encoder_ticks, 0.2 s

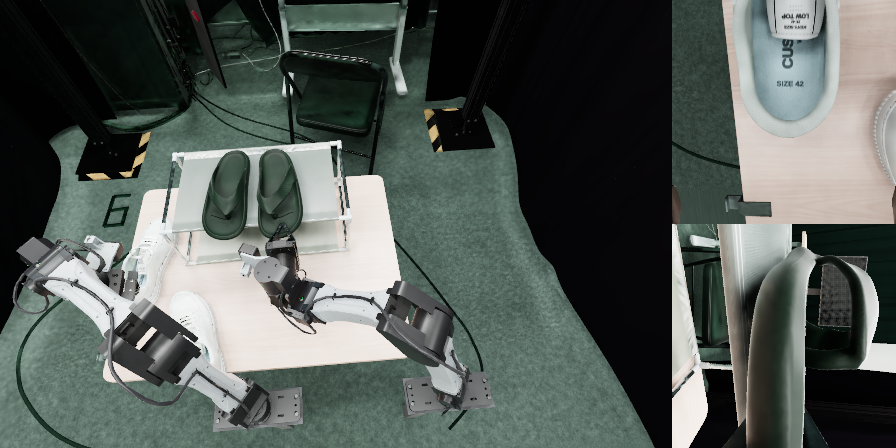R joints 61 113 73 27 59 -80, 371 143 214, 99 2 -12, 12 3 99, 14. L joints 53 110 103 -69 8 56, 269 551 169, 26 11 -96, -4 -99 -12, 98. Camera -89 42 995, 51 -3 -86, -8 -100 -1
2743,3339,2880,2355,2721,1141,14,2654,3296,3223,1258,2142,2682,98

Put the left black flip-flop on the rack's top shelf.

2739,3360,2899,2337,2730,1164,0,2654,3296,3223,1258,2142,2682,98
